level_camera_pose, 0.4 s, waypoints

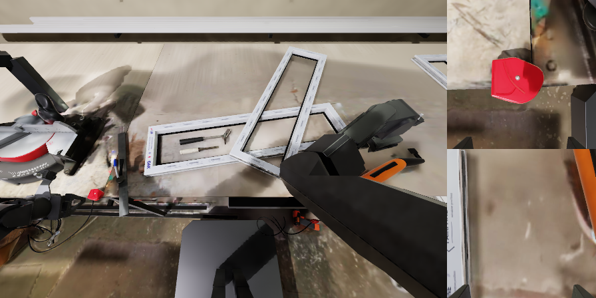R 522 464 290, 33 94 6, 16 0 -99, 59. L -515 530 102, 1 92 40, 100 0 -2, 55. Base. Camera 626, 0 87 50, 100 0 0
R630616323533594506516500401059 L371633275501592540600500498055 B500500500

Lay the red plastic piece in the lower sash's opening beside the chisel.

R630616323533594506516500401060 L370651285502591541600501495075
